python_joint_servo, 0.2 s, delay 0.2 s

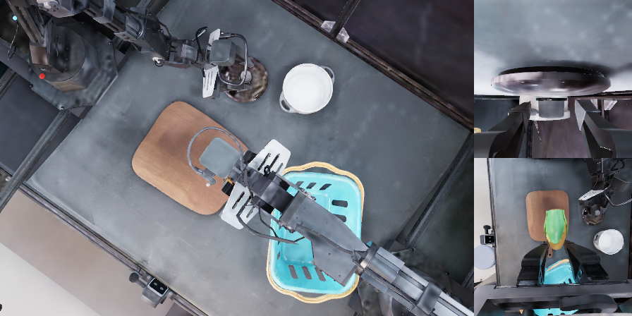R joints -1 2 7 -2 51 0, 6 1 217, 2 48 -87, 100 0 2, 27. L joints 34 17 56 7 -43 -3, 219 113 35, 41 -76 -50, 88 47 -1, 49. Camera -18 -21 912, 7 5 -100, 57 -82 0
right.servo_j([-0.014, 0.031, 0.118, -0.031, 0.897, 0.003])
right.gripper.move(0.027)
left.servo_j([0.597, 0.302, 0.973, 0.122, -0.755, -0.046])
left.gripper.move(0.049)

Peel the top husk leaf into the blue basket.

right.gripper.move(0.023)
left.servo_j([0.582, 0.188, 1.028, 0.090, -0.730, -0.025])
left.gripper.move(0.063)
